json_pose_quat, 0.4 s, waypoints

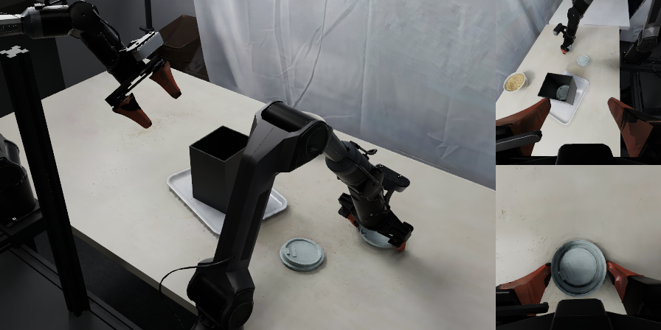R 432 -358 16, 44 -5 -90, -13 -99 0, 99. L 224 51 267, 22 -66 -72, -97 -21 -10, 99. Camera -454 -725 834, 63 52 -57, 63 -78 -1
{"right": {"position": [0.432, -0.358, 0.016], "rotation": [0.013, 0.972, -0.063, 0.227], "gripper": 0.099}, "left": {"position": [0.224, 0.051, 0.267], "rotation": [0.196, 0.712, -0.596, 0.317], "gripper": 0.099}}

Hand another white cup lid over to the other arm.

{"right": {"position": [0.433, -0.357, 0.015], "rotation": [0.013, 0.971, -0.064, 0.230], "gripper": 0.094}, "left": {"position": [0.225, 0.051, 0.267], "rotation": [0.194, 0.713, -0.595, 0.316], "gripper": 0.100}}
